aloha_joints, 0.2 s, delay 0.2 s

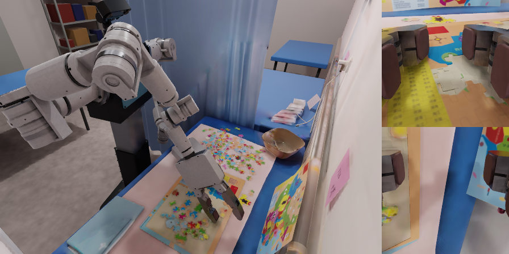R joints 20 100 119 89 -111 45 30, 602 -251 60, 62 -19 -76, 77 -5 64, 101. L joints 82 85 146 80 -107 25 -89, 517 -55 22, 86 -46 -21, -47 -88 0, 51. Camera 635 -750 812, -29 77 -56, 94 35 0
[1.426, 1.477, 2.554, 1.395, -1.875, 0.440, -1.559, 0.50, 0.356, 1.753, 2.071, 1.548, -1.943, 0.785, 0.527, 1.00]

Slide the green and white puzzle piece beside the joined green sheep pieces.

[1.433, 1.483, 2.553, 1.391, -1.876, 0.447, -1.559, 0.50, 0.327, 1.741, 2.100, 1.564, -1.979, 0.825, 0.552, 1.00]
